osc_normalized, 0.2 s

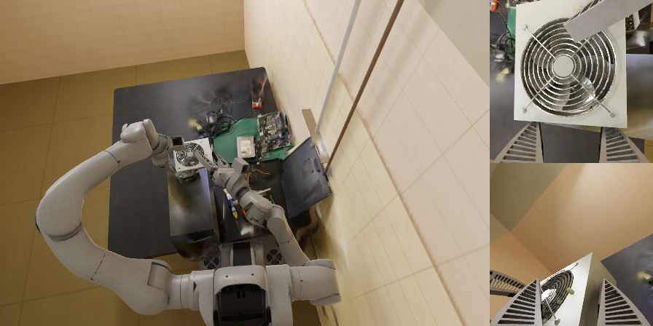R 537 116 500, 81 57 -13, 36 -66 -66, 79. L 524 257 484, 27 -5 -96, -95 -17 -26, 79. Camera -123 -19 1537, 51 -2 -86, -6 -100 -2

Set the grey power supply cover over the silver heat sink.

[-0.005, 0.044, 0.006, -0.004, -0.002, 0.013, -0.29, -0.003, 0.046, 0.004, 0.000, 0.000, 0.000, -0.33]
